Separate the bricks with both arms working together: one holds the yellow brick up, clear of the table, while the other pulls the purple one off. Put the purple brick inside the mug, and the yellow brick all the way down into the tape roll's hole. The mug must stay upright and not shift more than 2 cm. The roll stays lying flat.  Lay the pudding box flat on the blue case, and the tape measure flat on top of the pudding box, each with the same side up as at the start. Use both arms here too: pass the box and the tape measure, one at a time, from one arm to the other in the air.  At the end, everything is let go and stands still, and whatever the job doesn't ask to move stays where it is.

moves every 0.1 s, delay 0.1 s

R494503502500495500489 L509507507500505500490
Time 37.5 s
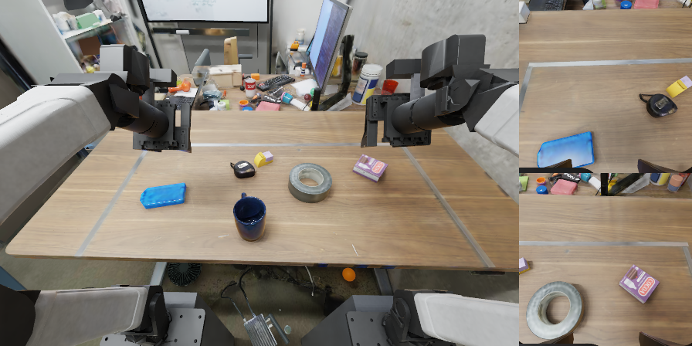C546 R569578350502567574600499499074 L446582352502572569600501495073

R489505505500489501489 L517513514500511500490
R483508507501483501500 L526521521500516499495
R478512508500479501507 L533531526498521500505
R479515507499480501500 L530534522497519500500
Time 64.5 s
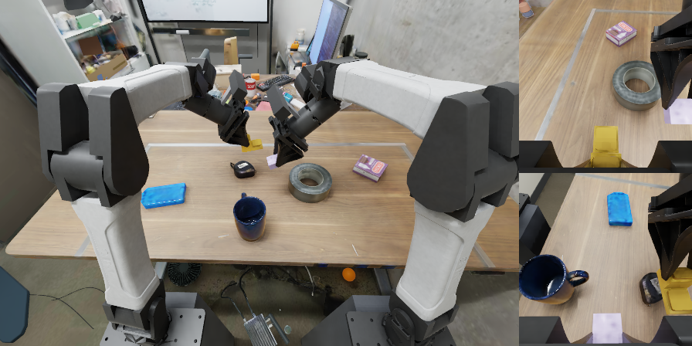C546 R508594349431572492485497599028 L486592376576562518518507402028

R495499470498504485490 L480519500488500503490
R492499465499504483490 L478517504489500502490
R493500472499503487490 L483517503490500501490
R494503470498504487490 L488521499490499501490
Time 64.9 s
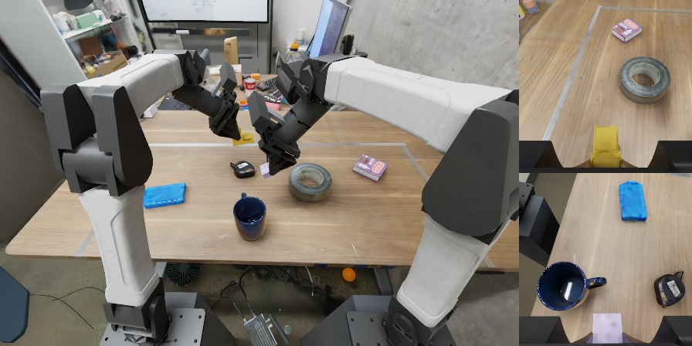C546 R502592340441580494485496599021 L480589379575563518518506402028

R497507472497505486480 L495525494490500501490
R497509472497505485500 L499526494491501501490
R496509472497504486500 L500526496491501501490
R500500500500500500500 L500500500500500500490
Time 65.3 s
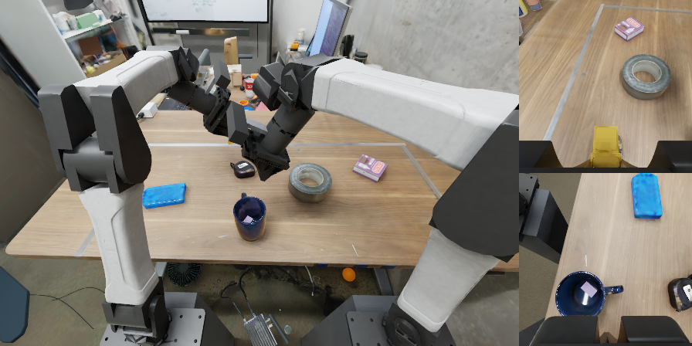C546 R499592333449586496486497599000 L479589379575564517519504402028

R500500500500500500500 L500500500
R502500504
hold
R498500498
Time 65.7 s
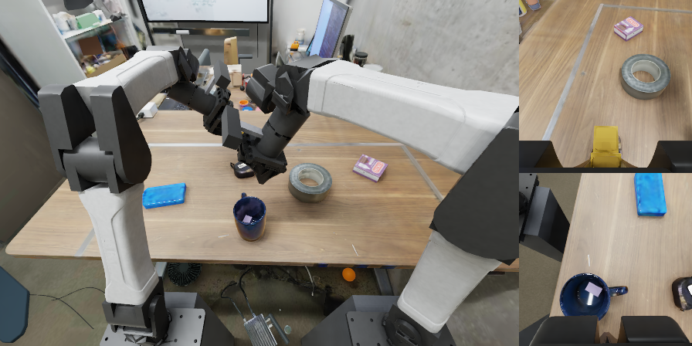C546 R499592332450587496487497599000 L479589378575564517519504402028

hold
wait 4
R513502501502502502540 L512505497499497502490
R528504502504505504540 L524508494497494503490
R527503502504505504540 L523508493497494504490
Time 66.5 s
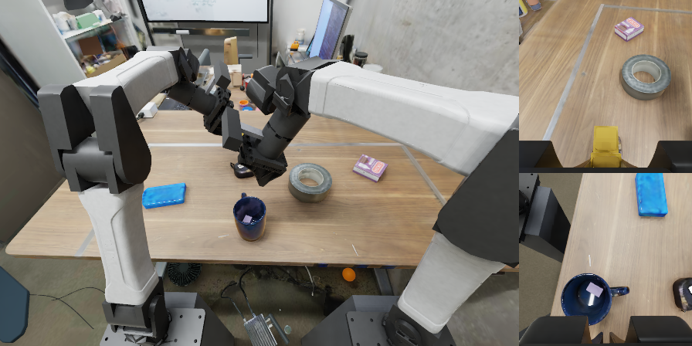C546 R502593330450587497488497599029 L481589377575564517520503402028

R531499510506507506540 L528510494497491505490
R529500515508506507527 L527512496497488507490
R535505513508507507517 L528516495496485508490
R538506514507507507500 L533516495496485508490
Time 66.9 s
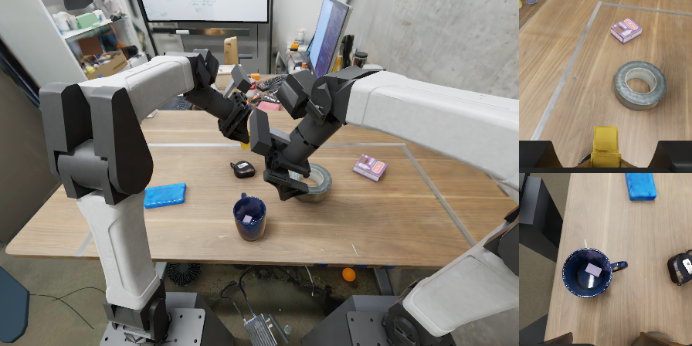C546 R513594331448585505497492600075 L490591374572567518523501403028

R537506515508507508500 L533516495496484508490
R536506517509507509500 L532515496496483508490
R522504513507503507500 L518512500497485507490
R521504514507503507500 L518511499497485507490
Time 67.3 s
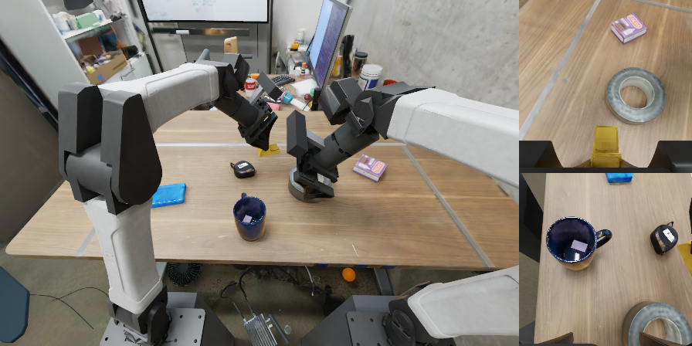C546 R527596333445582517510486599074 L503594369566572521531499405028

R524505517507503507500 L520513498497485507490
R533510517507505507500 L526515495496484508490
R525506515505504505500 L521514497497488506490
R522506516506502506500 L524515497496488506490
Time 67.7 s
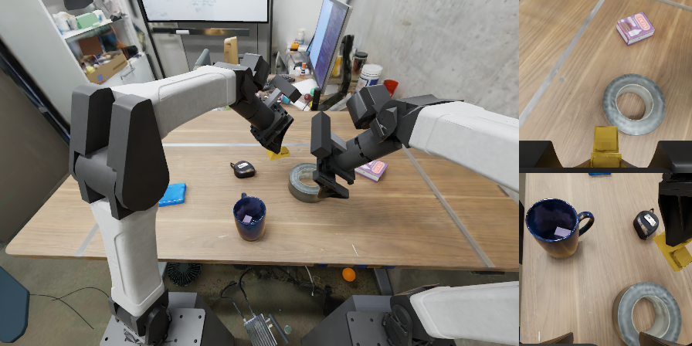C546 R537599337443578526519482596074 L511595366560576525540499408028

R523506518507502506500 L525517500496486507490
R532510520507504507500 L530519501496484508490
R525508516505503505500 L523522501496487508490
R522507518506502505500 L524529497494487509490
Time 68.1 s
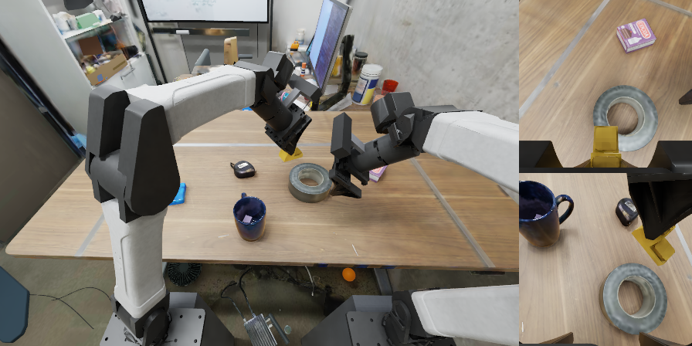C546 R549601341443574535528478593074 L523594363556578529548499412028

R523508521506502506500 L523532497493485510490
R531514523505504506500 L527532497492484511490
R525514518503503505500 L517531495492487510490
R523516519502501505500 L510533494491487511490
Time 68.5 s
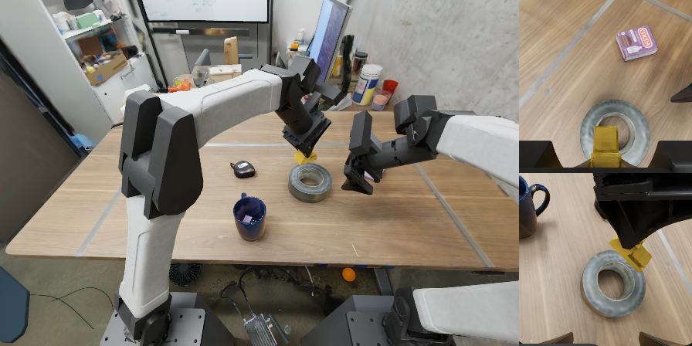C546 R557602346442570543534473590074 L532596362551579532554499416028

R525516520502501505500 L502536496491487512490
R532518524503503506500 L503538500491486512490
R526513521503503504500 L499536500492488511490
R525508524505502504500 L496533495492492510490
